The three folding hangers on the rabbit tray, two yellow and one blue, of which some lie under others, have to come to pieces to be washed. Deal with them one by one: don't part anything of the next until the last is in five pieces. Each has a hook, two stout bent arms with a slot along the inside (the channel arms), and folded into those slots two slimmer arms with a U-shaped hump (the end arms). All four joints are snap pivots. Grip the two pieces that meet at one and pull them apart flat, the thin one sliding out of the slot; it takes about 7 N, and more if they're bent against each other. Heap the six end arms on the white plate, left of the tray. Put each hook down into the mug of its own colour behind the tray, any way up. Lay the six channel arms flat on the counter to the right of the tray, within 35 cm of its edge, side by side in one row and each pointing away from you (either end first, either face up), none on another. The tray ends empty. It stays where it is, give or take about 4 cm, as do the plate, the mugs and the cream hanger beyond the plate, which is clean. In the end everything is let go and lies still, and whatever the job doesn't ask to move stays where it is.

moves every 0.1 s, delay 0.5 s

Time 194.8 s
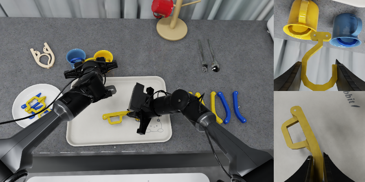C562 R504672318434574513521502598012 L470650356486560579403508476046

hold
hold
hold
L504502509
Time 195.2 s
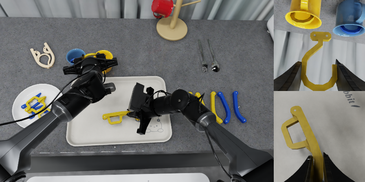C562 R504672318434574513521502598012 L470646357487555583402508480046

L507503518501498499490
L511506529501497499490
L512510534501497499490
L510512536501496499490
L508513536501496499490
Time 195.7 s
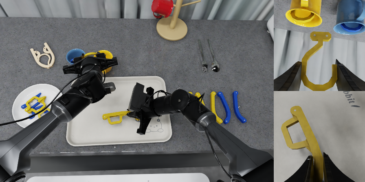C562 R504672318434574513521502598012 L470645358487554583402508480046

L504521528499496501490
L500527519497497502490
L497522510497497502490
L495518505497498503490
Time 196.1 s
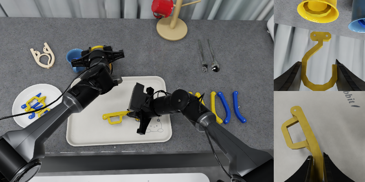C562 R504672318434574513521502598012 L476646367488552585403510480046

L494515502497498503490
L494514501497498502490
L494512500497498502490
L493511500497498502490
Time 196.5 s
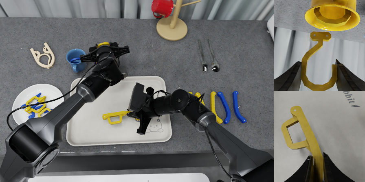C562 R504672318434574513521502598012 L479654375486553584403509478046

L493512499497498502490
L493512499497498502490
L493509499497498502490
L493509499497498502490
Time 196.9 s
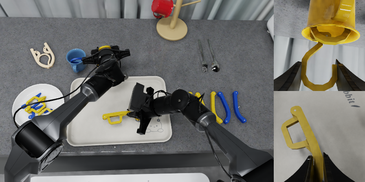C562 R504672318434574513521502598012 L479659376484555582403506477046

L493509499497498502490
L493509498497498502490
L492507498498498501490
L492504498
